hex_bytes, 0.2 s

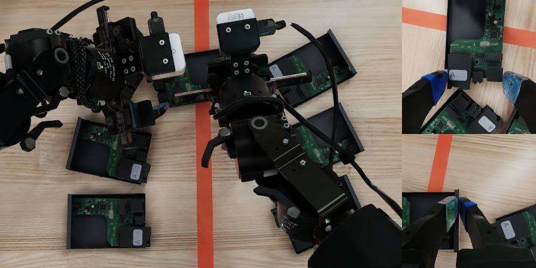R 30 672 219, -11 70 71, 99 -1 16, 1. L -64 673 182, 50 85 16, 20 6 -98, 58. Camera 705, -1 99 17, 100 1 0

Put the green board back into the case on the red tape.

800800800800800800FFF7F48138088008008008CD
